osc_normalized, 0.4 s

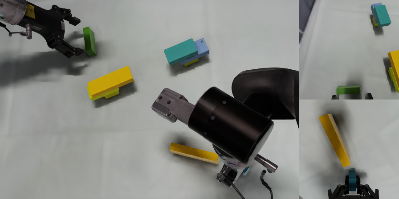R 270 -173 30, -1 0 -100, 84 -53 0, 13. L 521 172 65, 11 -39 -91, -96 -27 0, 69. Camera 154 -199 710, 32 27 -91, 10 -96 -25

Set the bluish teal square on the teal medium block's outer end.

[0.338, 0.143, 0.285, -0.008, 0.002, 0.384, 1.00, 0.000, 0.000, 0.000, 0.000, 0.000, 0.000, -0.99]
